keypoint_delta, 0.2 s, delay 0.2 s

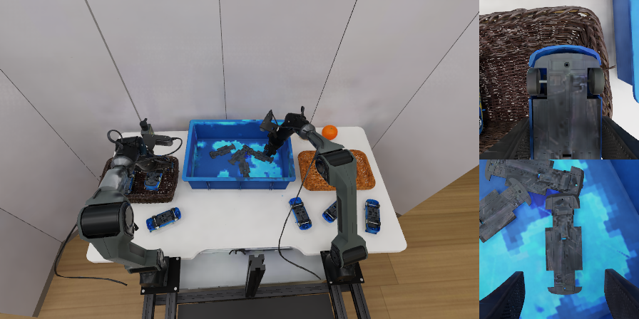R 126 931 674, -35 93 14, 43 2 90, 61. L -306 828 503, 1 97 25, 100 1 -9, 49. Camera 1018, 0 84 55, 100 0 0

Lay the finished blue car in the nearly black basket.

R500500500498499496502500504 L417509527486497512506498499
